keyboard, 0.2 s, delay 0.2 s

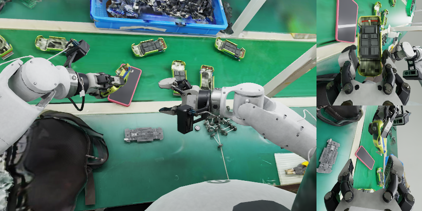R 165 674 344, -90 41 17, -20 -72 66, 81. L 27 698 380, 74 56 37, 60 -80 2, 58. Camera 851, 21 89 41, 97 -23 0

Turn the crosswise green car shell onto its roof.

R> d1 f20 s3 k9 e4 l8 L> a22 f26 w16 i7 j12 x40
